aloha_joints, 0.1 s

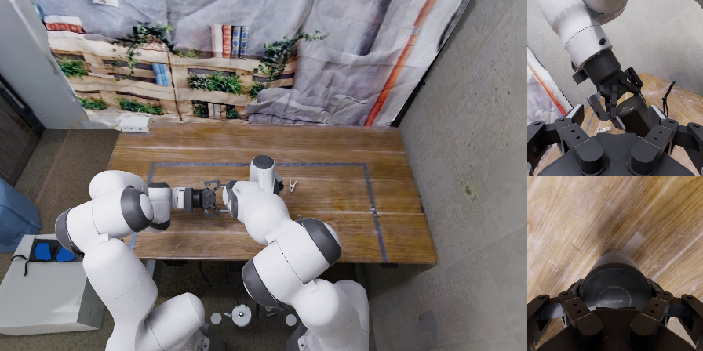R joints 79 26 -53 -128 36 140 5, 487 -16 93, 0 4 -100, -77 -64 -3, 77. L joints 31 33 -19 -125 -72 93 143, 489 102 165, 0 -100 0, -84 0 -55, 85. Camera -101 -15 1239, 55 -2 -84, -1 -100 1
[0.549, 0.568, -0.330, -2.183, -1.253, 1.617, 2.489, 1.00, 1.372, 0.449, -0.921, -2.243, 0.637, 2.448, 0.087, 0.91]

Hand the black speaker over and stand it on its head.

[0.549, 0.568, -0.330, -2.183, -1.253, 1.617, 2.489, 1.00, 1.384, 0.487, -0.930, -2.222, 0.611, 2.432, 0.127, 0.44]
